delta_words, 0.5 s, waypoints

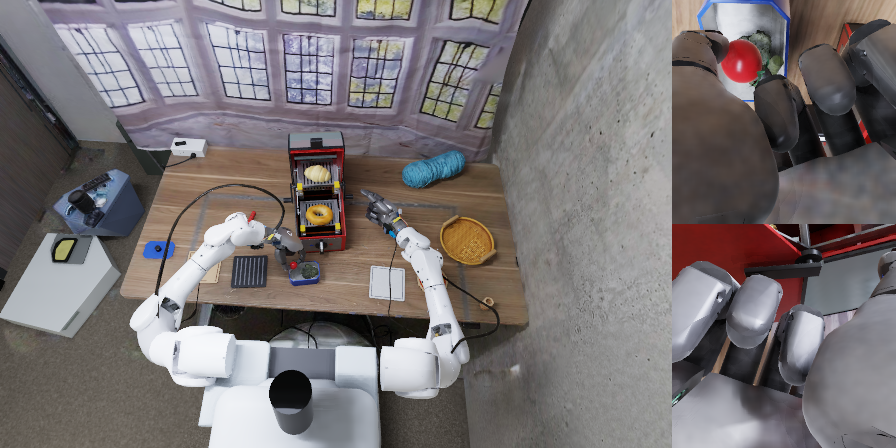R 122 1149 818, -89 -23 40, -6 -81 -59, 59, tips -51 -131 238, -50 -204 239, -15 -137 142, 7 -135 145, 23 -142 130. L -126 1254 583, -4 95 -30, 65 25 72, 25, tips -35 148 229, -37 187 232, -12 139 145, 10 140 147, 28 145 133. Camera 1350, 2 86 52, 100 -2 0

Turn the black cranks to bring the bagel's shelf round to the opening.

R right 2 down 50 away 31 tipnear 8 cw 4 tipleft 6 close 6t501497500i501503500 L right 8 down 25 near 3 cw 1 close 25i500500500
